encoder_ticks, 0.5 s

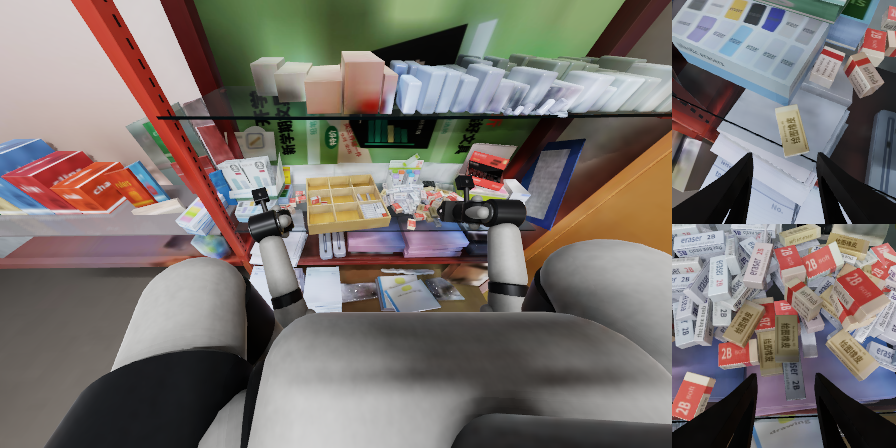R joints 8 19 20 -131 17 73 -10, 553 -323 82, 75 0 -66, -3 -100 -3, 38. L joints 18 -11 8 -141 -8 76 9, 511 284 65, 68 30 -67, 42 -91 1, 42. Torso joints 539. Base. Camera 63 60 532, 69 0 -72, 0 -100 0
2135,2261,2276,554,2236,2880,1932,38,2248,1925,2137,444,1962,2912,2147,42,539,0,0,2048

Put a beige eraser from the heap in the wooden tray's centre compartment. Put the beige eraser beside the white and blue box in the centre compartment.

2129,2265,2272,592,2228,2852,1926,40,2256,1927,2143,474,1967,2872,2147,42,539,0,0,2048
